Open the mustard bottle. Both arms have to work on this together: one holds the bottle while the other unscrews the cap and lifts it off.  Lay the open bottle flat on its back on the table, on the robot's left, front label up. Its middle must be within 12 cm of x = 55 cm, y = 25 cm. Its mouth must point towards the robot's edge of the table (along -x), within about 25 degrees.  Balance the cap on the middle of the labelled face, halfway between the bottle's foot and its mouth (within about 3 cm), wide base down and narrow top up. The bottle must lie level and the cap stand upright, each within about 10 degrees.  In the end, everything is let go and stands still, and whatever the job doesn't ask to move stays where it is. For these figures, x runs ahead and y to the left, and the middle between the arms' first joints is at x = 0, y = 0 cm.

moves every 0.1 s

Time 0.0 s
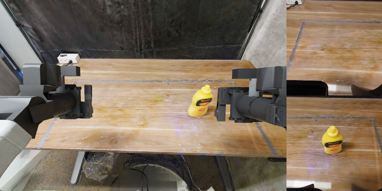C547 R569602325502568574600499498074 L444601330500567574600502498074

R500500505502500500484
R500501511505500500484
R500503522509499500500
R500511527510499500505
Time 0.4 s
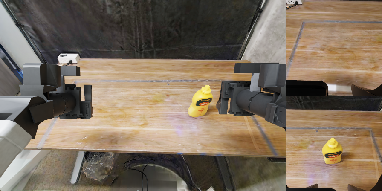C547 R569597332502556583600498498059 L444601330500567574600502498074

R499521530509499500500
R499528533508499500500
R499532534507498500500
R499536532505498501500
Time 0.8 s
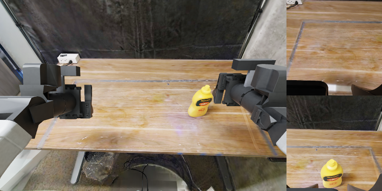C547 R570596346502536593600498498058 L444601330500567574600502498074

R498535522501498501500
R499534515499498501500
R499530506496499500500
R500528501494499500500
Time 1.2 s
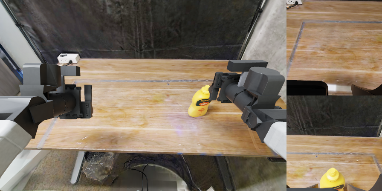C547 R569598352501530595600499499058 L444601330500567574600502498074

R500528498493500500500
R500527498493499500500
R500527498493500500500
R500527498494499500500
R500523498494500500500
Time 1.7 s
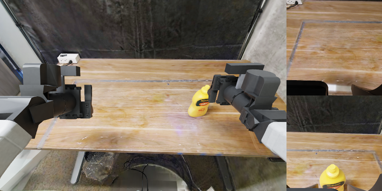C547 R569603352501534594600499499058 L444601330500567574600502498074

R500513499497500500500
R501503499
R501501499
hold
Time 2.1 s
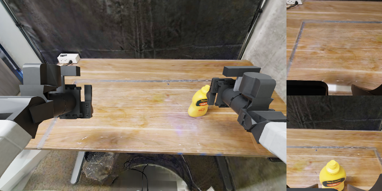C547 R569605351501536593600499500058 L444601330500567574600502498074

hold
R500498500
R500498500
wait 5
R500501506
R500502511
R500508523
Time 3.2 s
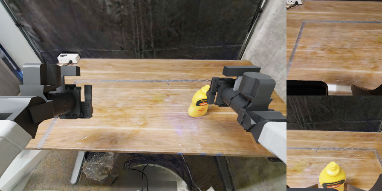C547 R569606353501535594600499500058 L444601330500567574600502498074

R499513534
R499509542
R498503544
R497497537
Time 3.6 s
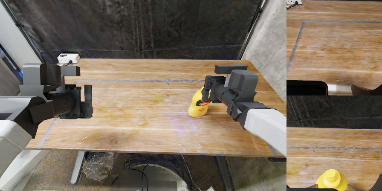C547 R569613364501538593600499500058 L444601330500567574600502498074

R498495530
R498493520
R498491514
R498490510
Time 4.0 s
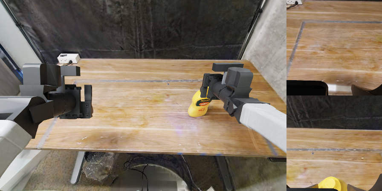C547 R570614368501538593600499500058 L444601330500567574600502498074

R498490509
R498490509
R499493506
R499497504
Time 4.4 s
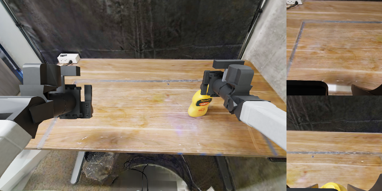C547 R570611370501535594600499500058 L444601330500567574600502498074

hold
hold
hold
hold
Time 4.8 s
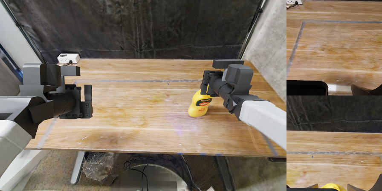C547 R570611370501535593600499499058 L444601330500567574600502498074

hold
hold
hold
hold
R499501499500500500460 L502501500499500499500
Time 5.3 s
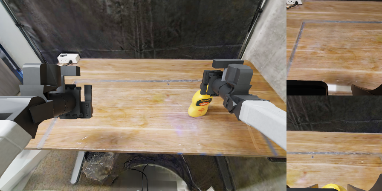C547 R570611370501535594600498499050 L444601330500567574600502498074

R497500499500500500460 L503502501499499497500
R497501499500500500465 L507504502497498494500
R499501499499500500487 L511506503495498491500
R500501499500500501491 L518510505493497487500
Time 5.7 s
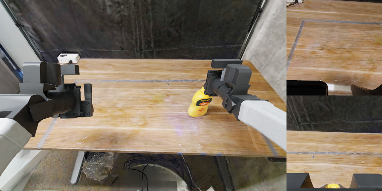C547 R569611370501535594600498500018 L445601330501568573600497500074

R501500500500500501491 L523514506490496483500
R499495498500500501491 L528516506488495480500
R496490497 L532516506487494477500
R492484495 L537515506485493475500
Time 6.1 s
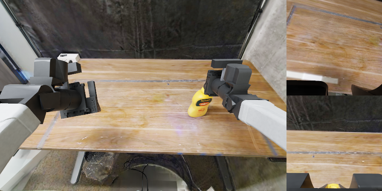C547 R568611370501537593600499500018 L451605332509575565598481508074

R488479494 L539515506483491473500
R483478491 L542515506481489472500
R481478489503501500490 L543514505479488471500
R477477486504503500490 L544513505477486470500
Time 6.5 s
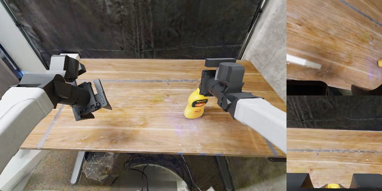C547 R562610369500539592600498501018 L461609334523582552589460524074

R475477483504504500490 L544511505476485470500
R472481479503506501490 L543510505473483471500
R471486476502507501490 L543509505472482472500
R469490473502509501490 L542508507471481473500
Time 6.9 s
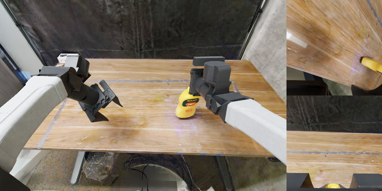C547 R551606366501536593600498499018 L470612335535586537573450547074

R469494471501510500490 L540508506469481474500
R469497470500511500490 L538508507468481476500
R470496471501512500490 L536507508468480477500
R472494472501512501490 L534507508468481479500
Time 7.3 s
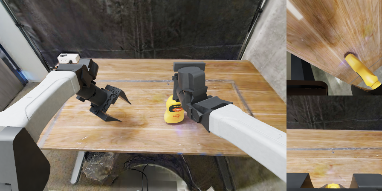C547 R533606357507538592600496494018 L481615338550585518547456577074

R472492474502513501490 L532506508468481481500
R473488477503513502490 L529507508469482483500
R472485482505513502490 L526507508470483485500
R475489485504512502490 L523508508472485487500
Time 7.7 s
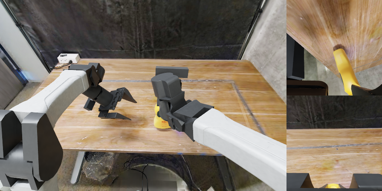C547 R520604349514537592599496486018 L488617340560580504526475593074

R477496486502512501490 L521508508474487489500
R482498489502510501490 L518508506477489491500
R484496492503509502490 L516508505479490492500
R490495494503508502490 L513507504484493494500
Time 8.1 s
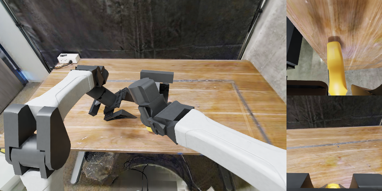C547 R512604345520536591598496480018 L492618342566575496514493599074

R494495496503506501490 L511507503487495495500
R499496498502505501490 L508507501490497497500
R502498500501503500490 L507508500493498498500
R502498501 L506508499494499498500
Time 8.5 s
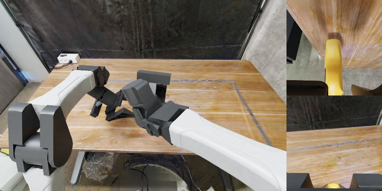C547 R510604344523535591597497476018 L493618343568573495511497599074

R502499500 L506508498494500498500
L505509498495500499500
L505509498495500499500
L504508498496500499500
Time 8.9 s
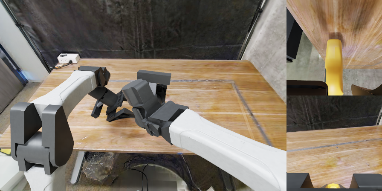C547 R510604344524535591597497475018 L494619343569572493510500599074

L503506498497500499500
L501504498
L500503499
L500503499
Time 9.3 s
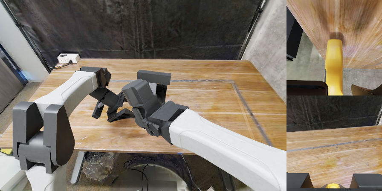C547 R511604344524535591597497475018 L495619343569572492510501599074

L500503499
L500502499
L500502498
hold
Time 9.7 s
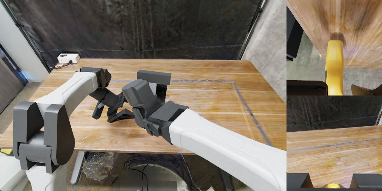C547 R511604344524535591597497475018 L494620342569572491510502599074

hold
hold
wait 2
L504503501
L508507501
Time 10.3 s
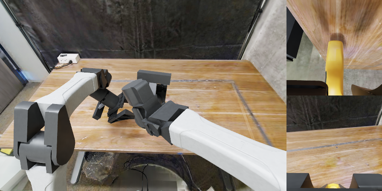C547 R511604344524535591597497475018 L495621342569572492510502599074

L517515500501500501500
L523521499501500501500
L526525498
L525526498500498502500
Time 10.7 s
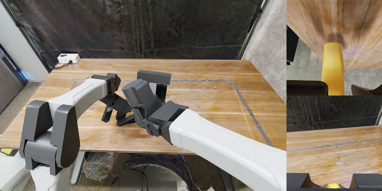C547 R511604344524535591597497475018 L502626342570571493512498599074

L519523500499497502500
L512520499498497503500
L504512501498497503500
L499509503499498503500
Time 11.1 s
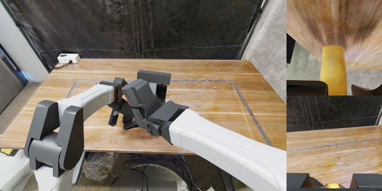C547 R511604344524535591597497475018 L509632341570571494511498599074

L497507503499498503460
L497506503500499503460
L497506503500499503471
L497506503500499503488
